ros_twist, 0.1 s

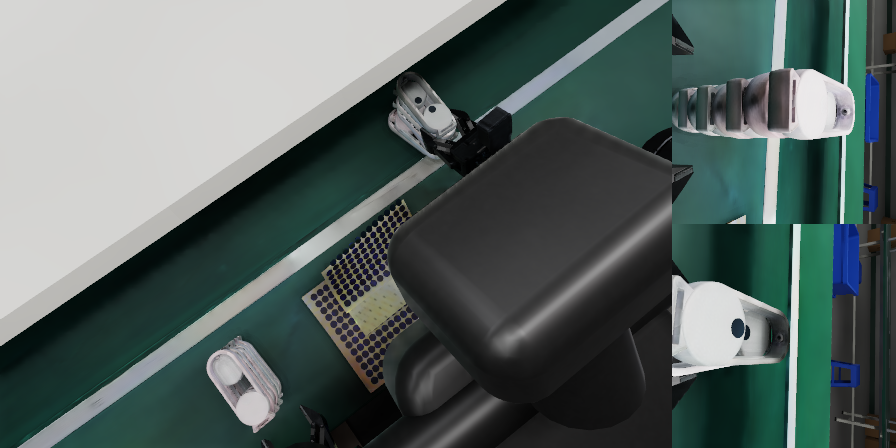R 292 -252 105, 90 5 -43, 6 -100 0, 54. L 17 303 88, 88 8 -48, 8 -100 -1, 80. Camera 134 105 945, 14 -10 -99, -59 -80 0

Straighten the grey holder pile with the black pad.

right_twist: {linear: {x: 0.000, y: 0.001, z: -0.007}, angular: {x: 0.00, y: 0.00, z: 0.00}}
right_gripper: {position: 0.020}
left_twist: {linear: {x: 0.000, y: 0.000, z: 0.000}, angular: {x: 0.00, y: 0.00, z: 0.00}}
left_gripper: {position: 0.080}
